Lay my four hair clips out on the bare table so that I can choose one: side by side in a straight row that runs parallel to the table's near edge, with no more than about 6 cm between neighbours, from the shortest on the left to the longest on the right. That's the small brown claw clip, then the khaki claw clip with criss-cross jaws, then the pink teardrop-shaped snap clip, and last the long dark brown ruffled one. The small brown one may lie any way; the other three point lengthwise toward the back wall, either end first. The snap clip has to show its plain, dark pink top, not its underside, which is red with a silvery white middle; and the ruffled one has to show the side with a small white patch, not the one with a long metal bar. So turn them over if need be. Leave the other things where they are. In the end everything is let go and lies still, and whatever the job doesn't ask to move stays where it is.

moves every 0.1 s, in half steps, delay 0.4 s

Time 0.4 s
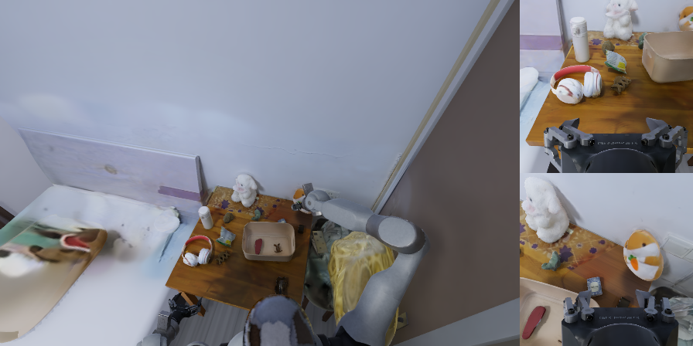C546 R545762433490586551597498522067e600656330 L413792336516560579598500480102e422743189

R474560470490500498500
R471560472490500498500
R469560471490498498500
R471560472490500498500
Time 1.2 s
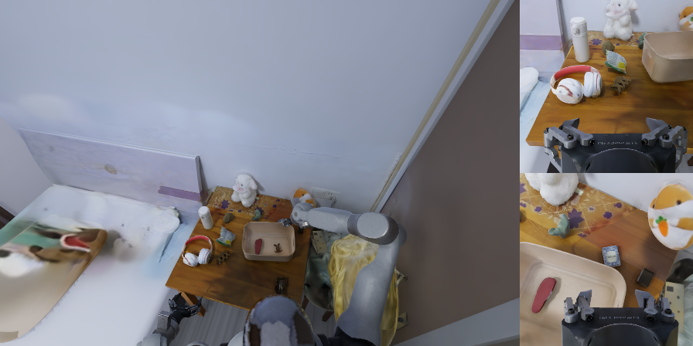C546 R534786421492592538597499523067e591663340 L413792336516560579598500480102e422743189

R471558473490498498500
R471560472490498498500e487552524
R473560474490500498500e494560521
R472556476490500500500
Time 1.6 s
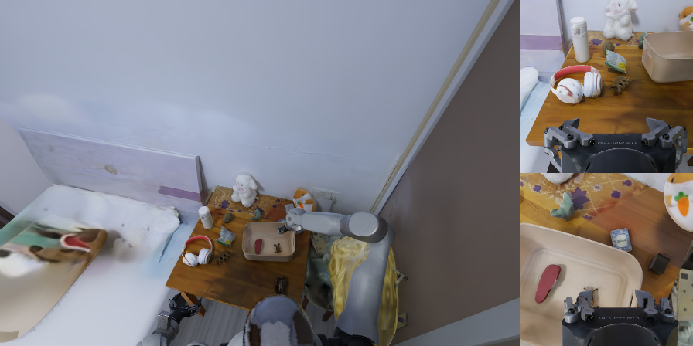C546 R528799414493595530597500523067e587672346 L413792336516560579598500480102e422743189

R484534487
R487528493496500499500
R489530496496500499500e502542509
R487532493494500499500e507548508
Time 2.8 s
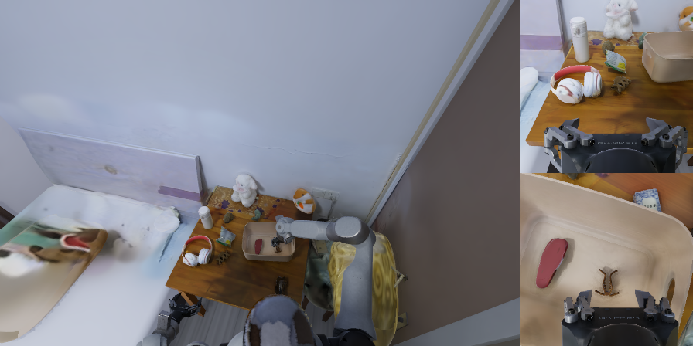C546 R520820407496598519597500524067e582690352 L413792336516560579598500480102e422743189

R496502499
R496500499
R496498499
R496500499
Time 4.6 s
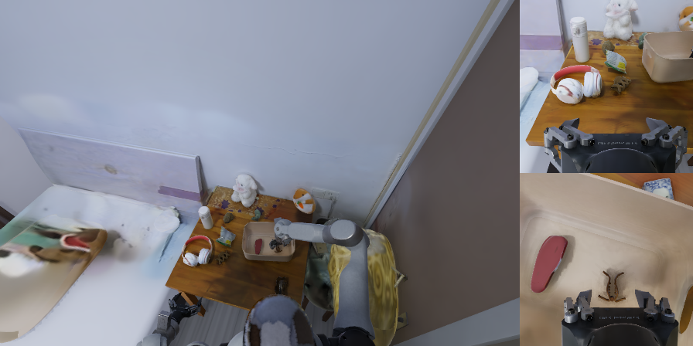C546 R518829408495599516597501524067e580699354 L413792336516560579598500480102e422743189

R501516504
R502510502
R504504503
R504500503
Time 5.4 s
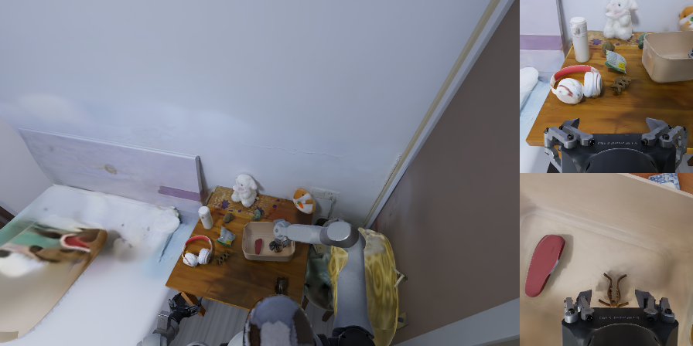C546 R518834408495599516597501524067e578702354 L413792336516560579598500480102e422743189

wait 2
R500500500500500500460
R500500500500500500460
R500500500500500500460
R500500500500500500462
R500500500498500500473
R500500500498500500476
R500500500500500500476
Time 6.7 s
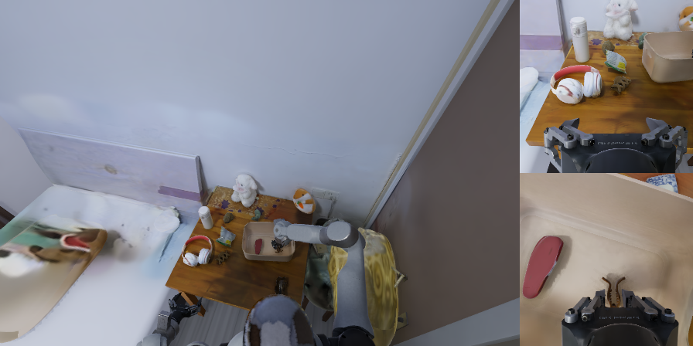C546 R518834409496599516597500524025e578702354 L413792336516560579598500480102e422743189

R497388504502490500490
R497424504502492500490
R497474504
R503502495
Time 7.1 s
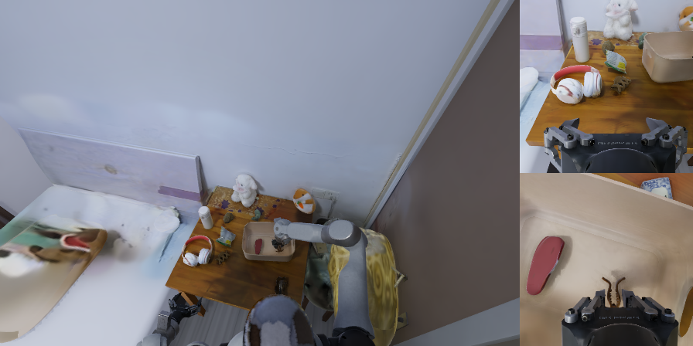C546 R519828408497599516597499524025e579698354 L413792336516560579598500480102e422743189

R504502499
hold
hold
hold
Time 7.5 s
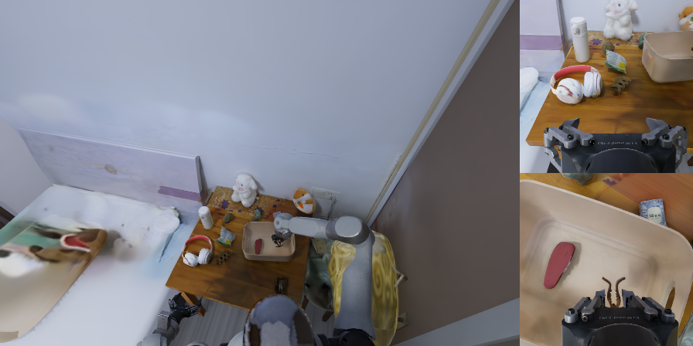C546 R518816409496598517596499528025e582690352 L413792336516560579598500480102e422743189

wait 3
R495454497500494502490
R491408494500488502490
R461392482502488502490
R438406463502486500490
R429450448500486500490
R430478453500488502490
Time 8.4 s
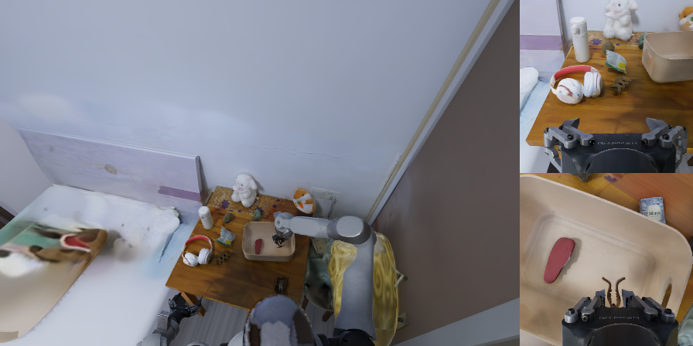C546 R519811408496599516595499531025e583687352 L413792336516560579598500480102e422743189

R434492452498488500490
R457492469500492500490
R455494470502494502490
R448498465500494500490
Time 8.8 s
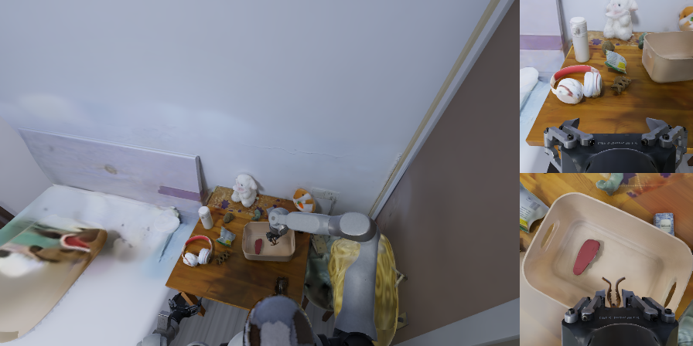C546 R508796401494599516592500539025e581677350 L413792336516560579598500480102e422743189

R433498451500490500490e473518511
R452496467500492502490e492526511
R454500466498492502490
R449500463500492500490
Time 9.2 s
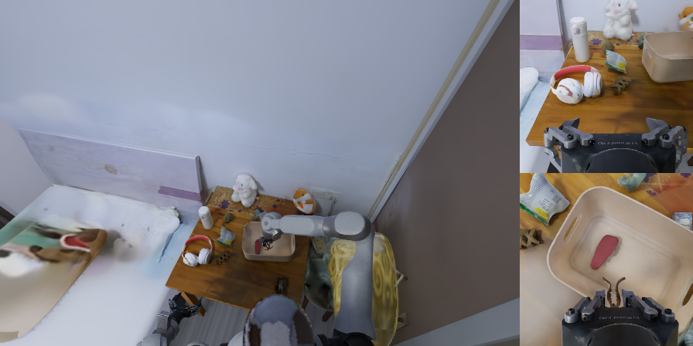C546 R499796394493599515590500543025e577677351 L413792336516560579598500480102e422743189

R432498453500490502490e469526512
R456500466500492502490e490534510
R454500466500494502490
R445500460500492500490
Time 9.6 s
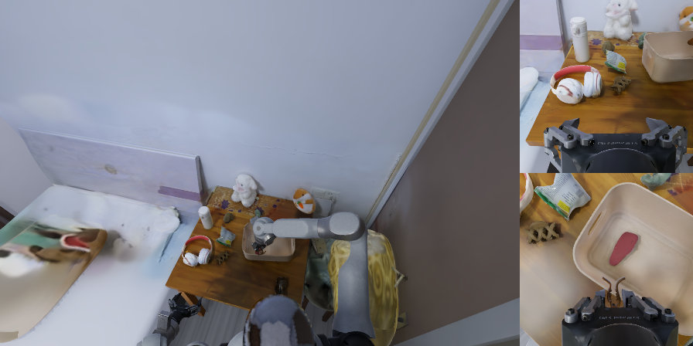C546 R490795388492599515588499548025e573680352 L413792336516560579598500480102e422743189

R431498449498488502490e463536511
R456500466498492502490e486546509
R457514469500494502490
R450524465500492500490
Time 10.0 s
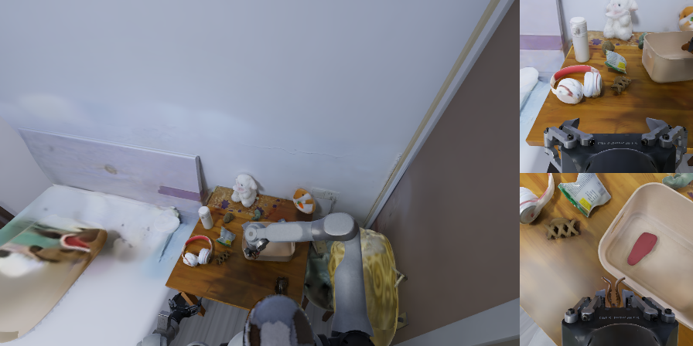C546 R480795381491599515585499552025e568684354 L413792336516560579598500480102e422743189

R438528452500490500490e456552507
R461516473e480550506
R472536478497494504490
R478554487500492502490
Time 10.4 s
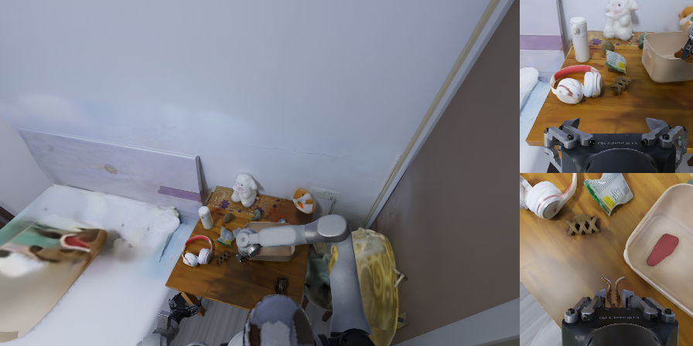C546 R471797374490599514582500557025e563690356 L413792336516560579598500480102e422743189

R480572479498492500490
R487546483498494500490
R495546493498494500490
R496558501500492500490
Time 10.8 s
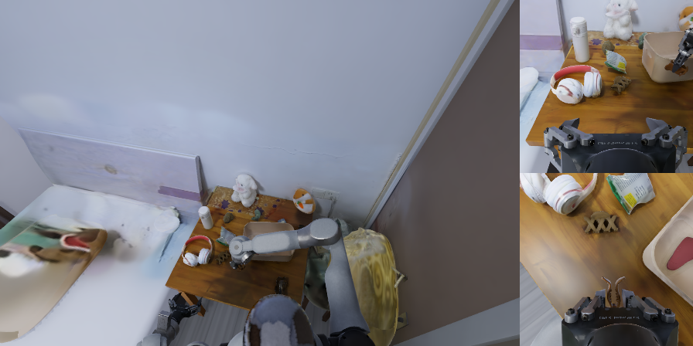C546 R463803369489598514579500561025e558699357 L413792336516560579598500480102e422743189

R499572494498492500490e476518497
R499550494e480506498
R502536502
R498536502502498500490
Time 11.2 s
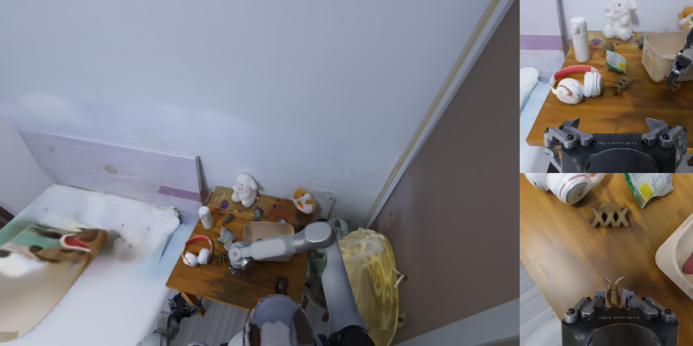C546 R461814368488598513575500566025e555705357 L413792336516560579598500480102e422743189

R495538495
R495530495
R495522497
R495516497
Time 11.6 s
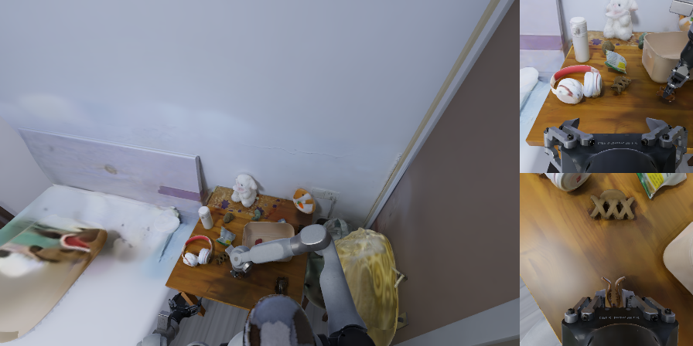C546 R462824368488598513573500568025e552709356 L413792336516560579598500480102e422743189

R495514497
R495512497498498500490
R495512497
R494512499
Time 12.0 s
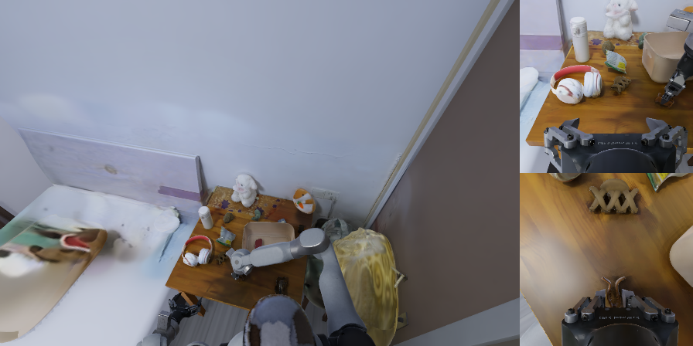C546 R462831367488599513573500568025e552716356 L413792336516560579598500480102e422743189

R495508497
R495502497
R495498497
R494498499
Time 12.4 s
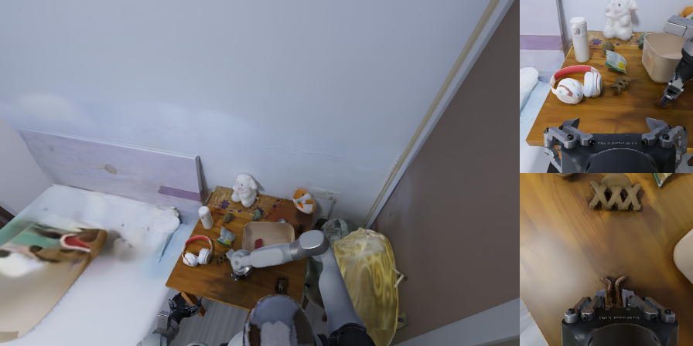C546 R462834367489599512572500569025e552719355 L413792336516560579598500480102e422743189

R494498499
hold
hold
hold
hold
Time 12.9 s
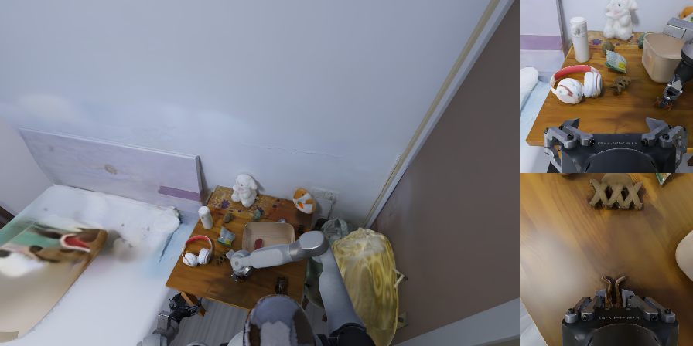C546 R462834367488599512572500569025e552720355 L413792336516560579598500480102e422743189

R500500500502500500530
R500500500502500500530
R500500498500500500526
R502500500500500500510
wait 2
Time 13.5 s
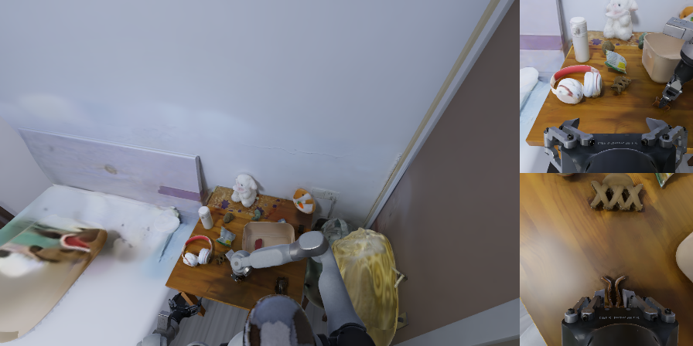C546 R461834367488599512572500569036e552720355 L413792336516560579598500480102e422743189

hold
hold
R504476499
R507450495
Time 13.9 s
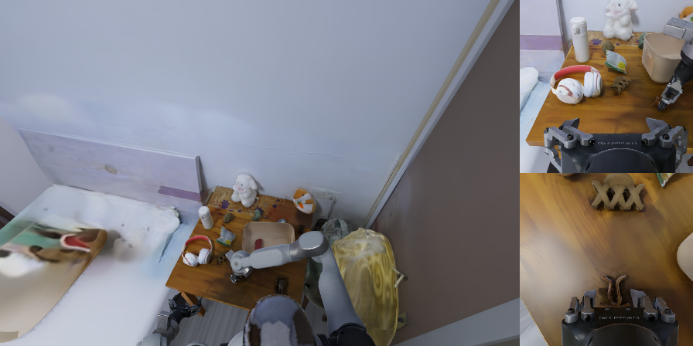C546 R461834367488599512572500569054e552719355 L413792336516560579598500480102e422743189

R520426490500512502500e518418512
R536420483500524502500e529412510
R560440488504528499500
R564464479502528498500
R552480476498522500500
R551486480498522500500
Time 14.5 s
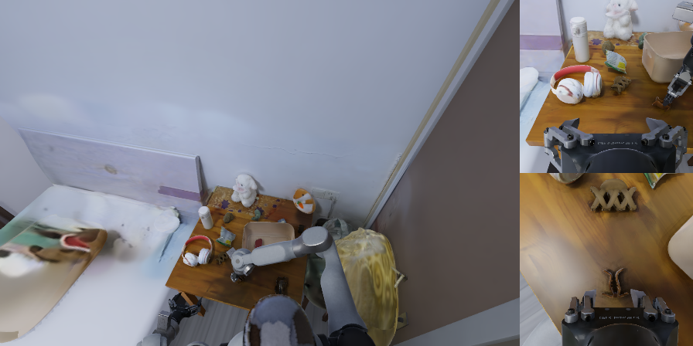C546 R464824365488599512577501564054e555712356 L413792336516560579598500480102e422743189

R563492482500528500500e561514492
R555496481500522500500e555518493
R554500475498522502500
R560500478500528502500
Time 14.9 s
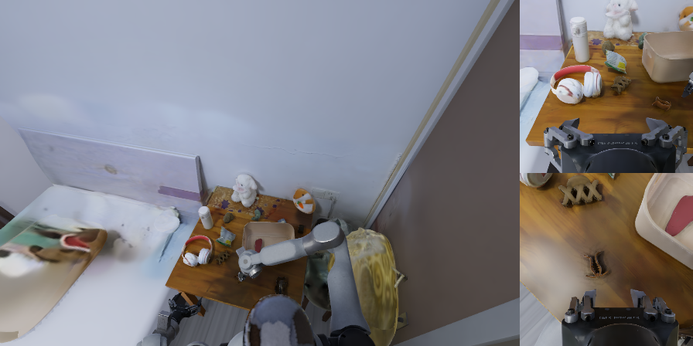C546 R477817362492599515589500546054e566705356 L413792336516560579598500480102e422743189

R555502479500524500500
R558502477498522500500
R566502477498528500500
R559502480498524498500
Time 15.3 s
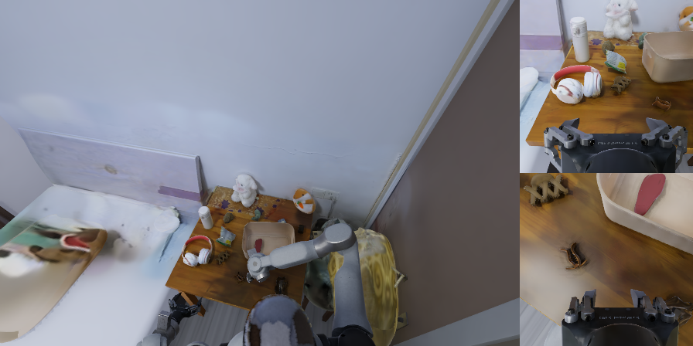C546 R488816359494598517595500530054e575707355 L413792336516560579598500480102e422743189

R554504476498522500500e535490489
R553504480500524500500e537488487
R554504485500520498500
R535502487500512500500
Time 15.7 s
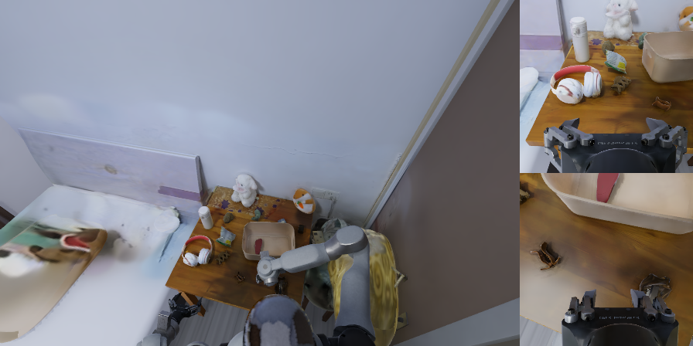C546 R500816356498598518599500512054e585707352 L413792336516560579598500480102e422743189

R526508491500512500500
R524514495500514500500
R522516494498512500500
R517514495498508500500
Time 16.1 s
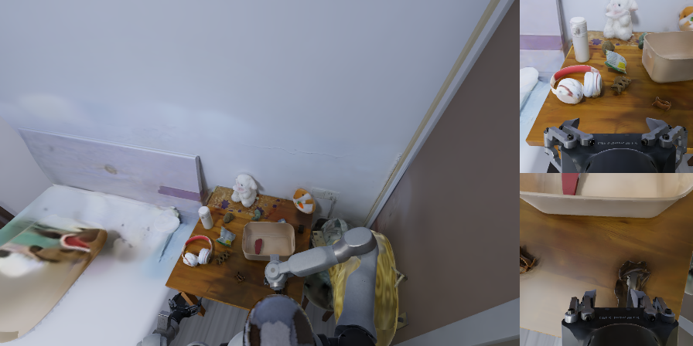C546 R510817352501598518600500496054e592707350 L413792336516560579598500480102e422743189

R513512497500508500500
R513510497500508500500
R513510497500506500500
R513510499500506500500
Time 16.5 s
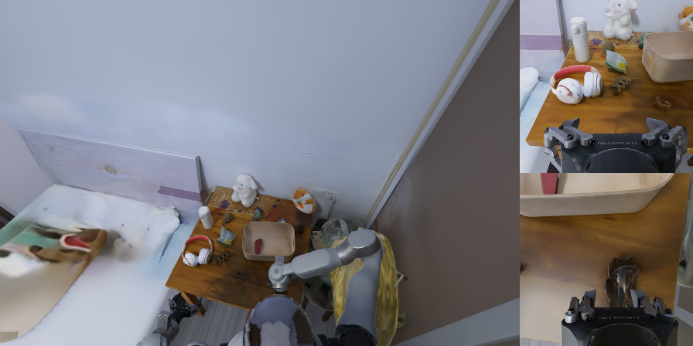C546 R514819352502598518599500489054e595708348 L413792336516560579598500480102e422743189

R511508498500506500500
R504504499
hold
hold
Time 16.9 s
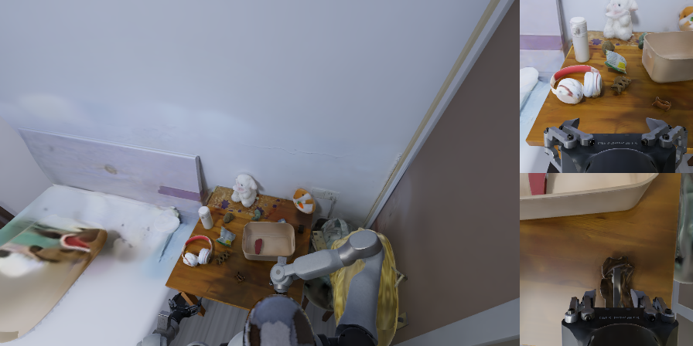C546 R517821351503598518599500484054e597709347 L413792336516560579598500480102e422743189

hold
R502522502500500500526
R501540504500500500526
R504544503498500500519
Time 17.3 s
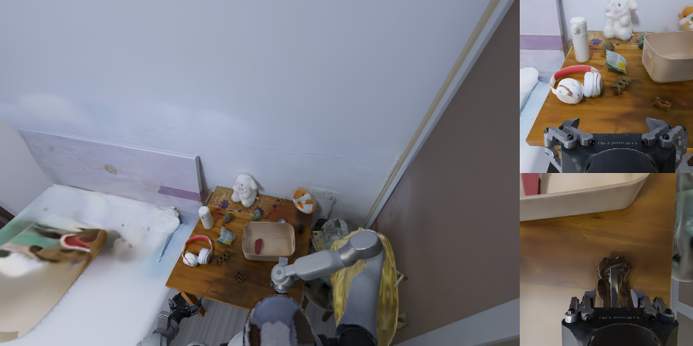C546 R518821351503598518598500481054e597710347 L413792336516560579598500480102e422743189

R502524502498500500506
R501518504
R499520504e486498507
R502522502e486498507
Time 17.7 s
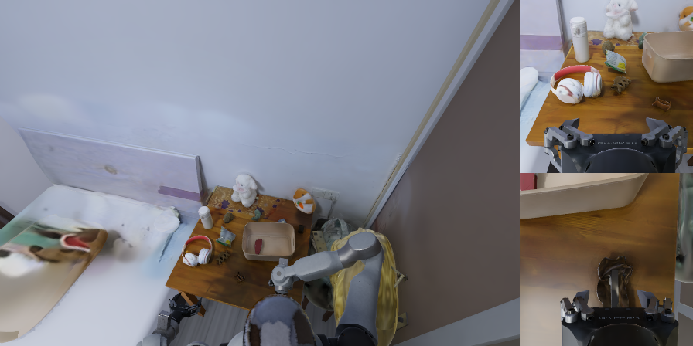C546 R518826352503598518598500481076e597712347 L413792336516560579598500480102e422743189

R503518505
R501514504
R500516502
R500516502
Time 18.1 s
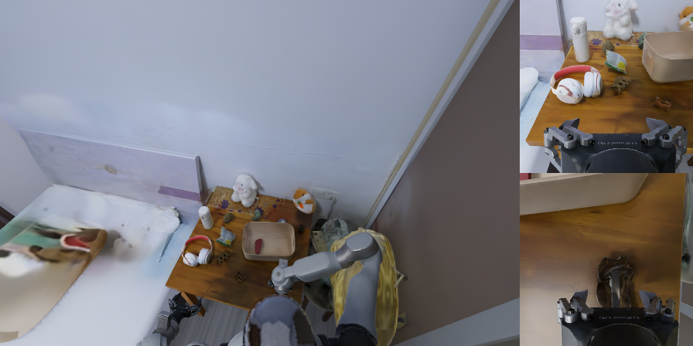C546 R518831352503599517598500482079e596713347 L413792336516560579598500480102e422743189

R500514502
R500508502
R498502500e493492505
Re493492505
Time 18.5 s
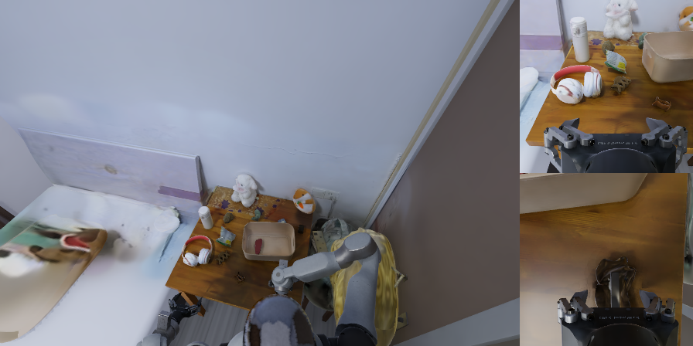C546 R518834353503598517598500481079e595714348 L413792336516560579598500480102e422743189

hold
hold
hold
R500500500500500500460
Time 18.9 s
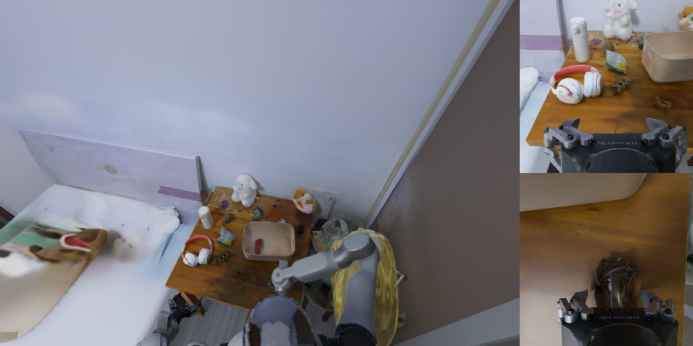C546 R518835353503599517598500481079e594714348 L413792336516560579598500480102e422743189

R500500500500500500460
R500500500500500500460
R500500500500500500460
R500500500500500500460
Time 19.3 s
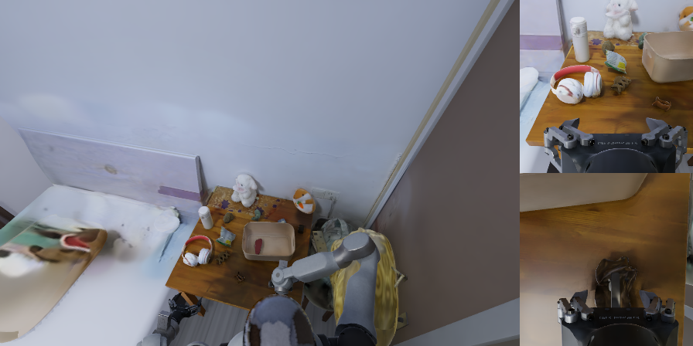C546 R518835353503599517598500481075e594714348 L413792336516560579598500480102e422743189

R500500500500500500460
R500500500500500500460
R500472500
R500446502
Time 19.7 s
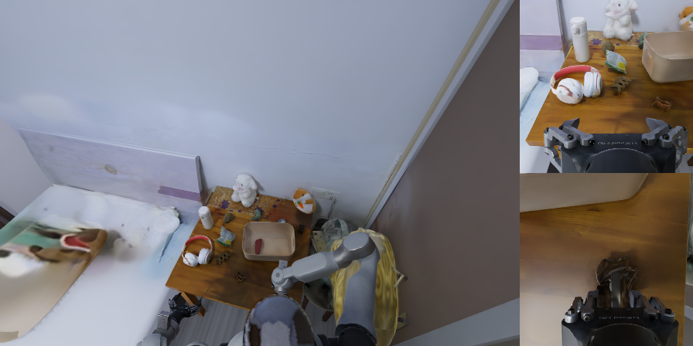C546 R518835353503598517598500481045e594714348 L413792336516560579598500480102e422743189

R491422506501490513490
R484414507503480525490
R495446505503488517490
R502480502
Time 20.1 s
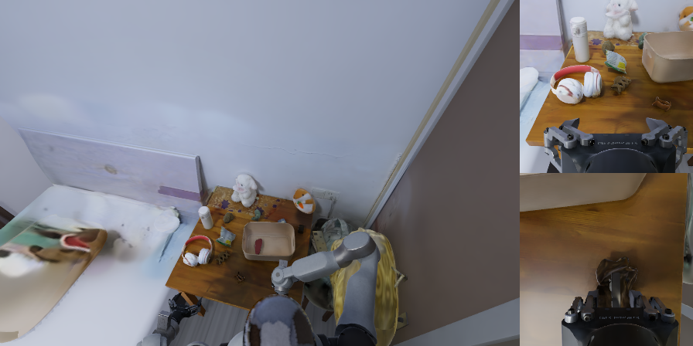C546 R518832352504599517598499481044e595712348 L413792336516560579598500480102e422743189

R500498500
hold
hold
R489474504502490511490 L507496504502502492478
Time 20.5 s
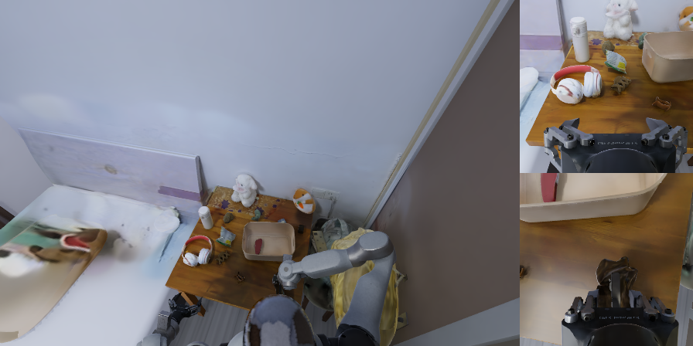C546 R516819353492598517599510489044e604704344 L413792336516560579598500480102e422743189

R476448507502480521490 L514490509503504484478
R467434513503480525490 L519484516505506475483e463494513
R460436516503480525490 L525480519507508469495e452490515
R456444515503478525490 L521484517505508468500
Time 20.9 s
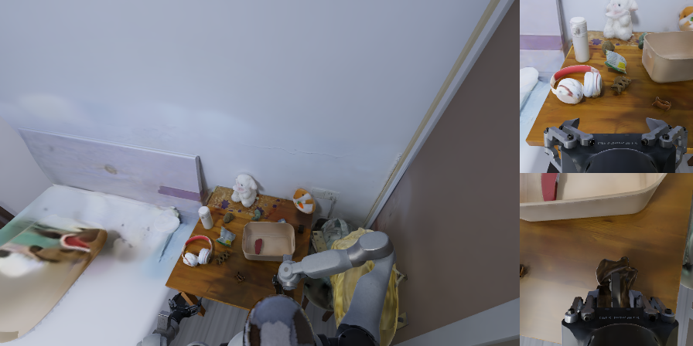C546 R516819353490598517599512491044e605704343 L414792336517559579598498480099e421742189

R454448517503480525490 L523484517505508466500
R451452518503480525490 L525482519505508466500e461502522
R448454522503480525490 L527484520505508466500e452492523
R448456522503480525490 L527486518505508466500
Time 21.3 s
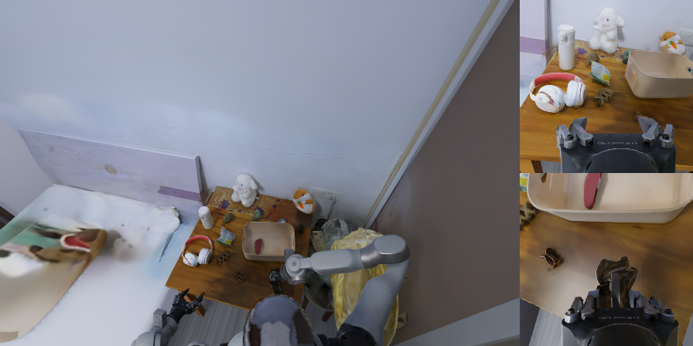C546 R508807354471594515596529507044e613699337 L419788339532551580595480474080e415742191

R448456522503480525490 L527484518505508464500
R449458520501480525490 L527482520507508467500e466508528
R449460520501480525490 L527482520507508467500e461502531
R446460522503480525490e483488515 L529486518505508466500
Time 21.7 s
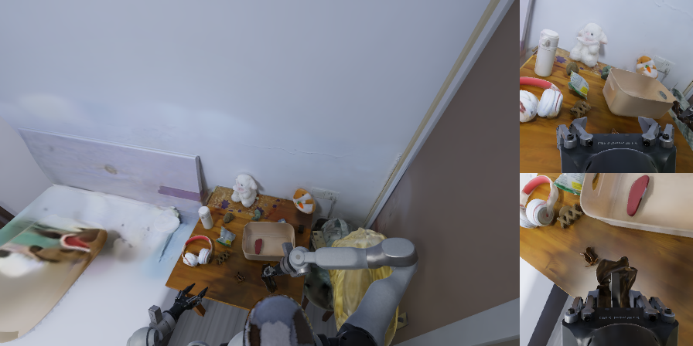C546 R496796357449586509585548524044e617699334 L426783343550535579583456466080e407744197

R445460519503480525490e473480521 L527486520505508466500
R449460518503480523490 L528482520505510464500e476522538
R449462520501480523490 L528482522505508464500e473520541
R447460520501480523490e461490529 L528486522505508466500
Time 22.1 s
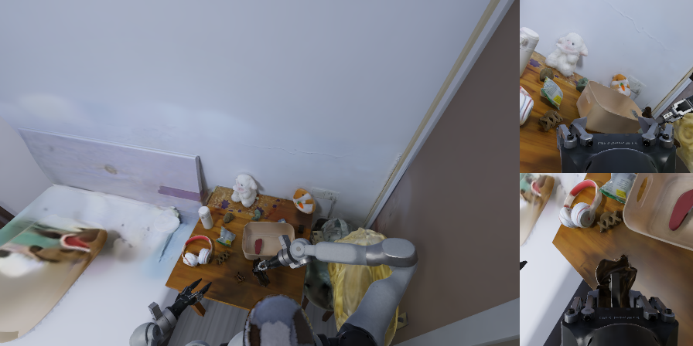C546 R486788360435576501571561535044e616699334 L432778347561519577570441460080e402746202

R445460521503480523490e452482533 L528486520505510466500
R449462520503478523490 L526484524507508467500
R449464520501478523490 L526486524505508464500
R446462522501480523490e438490534 L528486524505508464500e498536549
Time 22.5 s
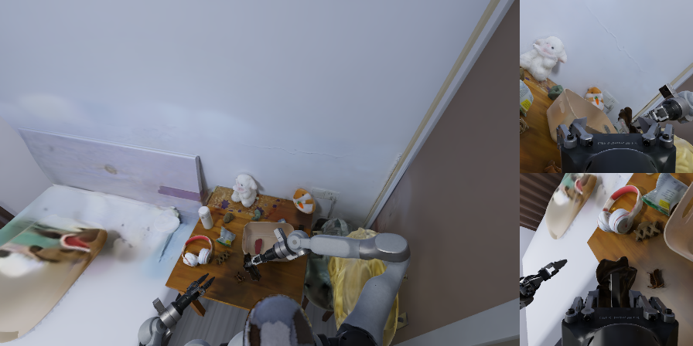C546 R473778362421561489550573546044e610698339 L439773352568497573547426452080e399753211

R443460521503480525490e427480536 L527486526505508464500e498534551
R446464522505480524490 L527488526505510466500
R448468522504480521490 L525488528505508466500
R468482516501488513490e445490521 L515494517502504480500
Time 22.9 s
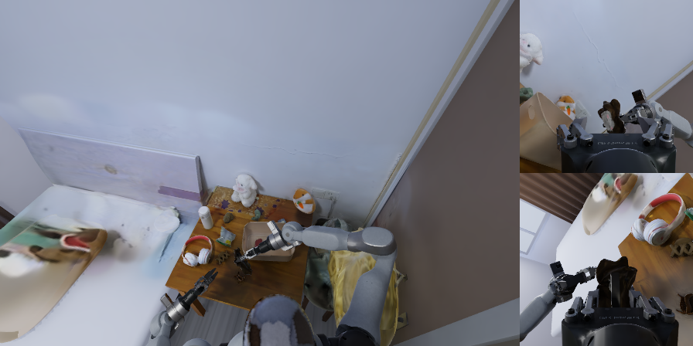C546 R464770365415548478531579553044e601698345 L444769356569478568527420447080e399760218

R470482514500492512490e445484517 L519494518501502494500
R471482512501488513490 L522488523e488500520
R467482512503488513490 L524484521e486498520
R478488510502494509490 L518490512
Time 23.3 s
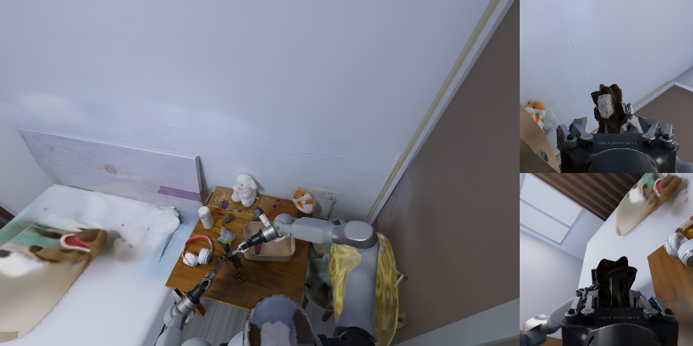C546 R453762367412534466509581557044e588697351 L449766360566460563505418442080e401767228

R491494506e476490505 L516490511
R497498504e481482502 L516488513
L514488511
L512490509e490496508
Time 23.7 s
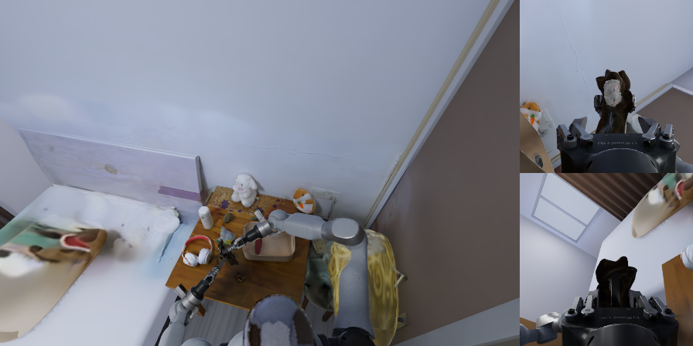C546 R448758369412526460498581558044e579696354 L453764364566458563504419442080e401769231

L511494508e488494510
L511494508
L511494508
Re489490502 L511492508
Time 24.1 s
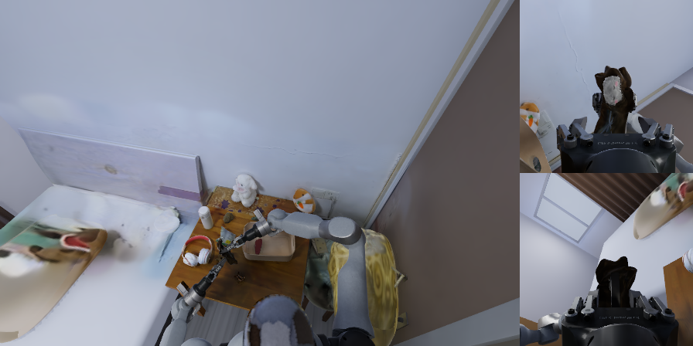C546 R447758369412526459497581558044e577695354 L455762367566458563504419442080e401770233

Re489490502 L507494504
L504496501
hold
hold
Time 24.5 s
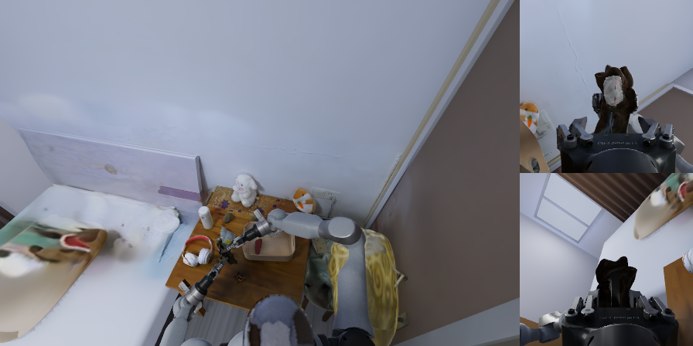C546 R447757369412525459496581558044e576695354 L457761368566459563504419442080e400769234

hold
L500500500500500500460
L500500500500500500460
L500500500500500500460
L500500500500500500460
